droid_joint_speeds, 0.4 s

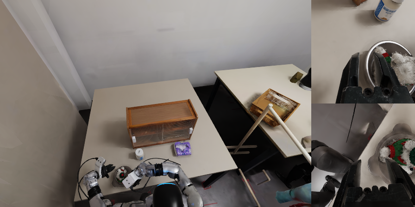R joints -84 10 69 19 23 34 54, 156 203 95, -24 52 -82, 69 69 24, 37. L joints -8 75 4 36 -38 22 -80, 265 327 94, 57 -59 -57, -57 -78 25, 21. Camera -65 49 1066, 68 -3 -74, -5 -100 -1

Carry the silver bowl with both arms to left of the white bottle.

done
